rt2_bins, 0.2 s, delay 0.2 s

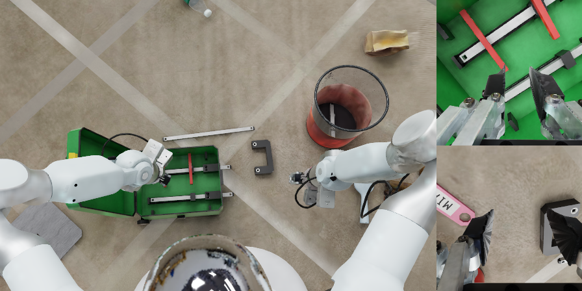R 360 -307 114, 15 13 -98, 13 98 15, 51. L 419 133 128, 13 -17 -98, -58 -81 6, 23. Camera 99 -10 1425, 30 -3 -95, -10 -99 0

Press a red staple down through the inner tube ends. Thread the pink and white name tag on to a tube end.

0 128 107 130 121 120 166 107 137 135 130 135 133 165 203
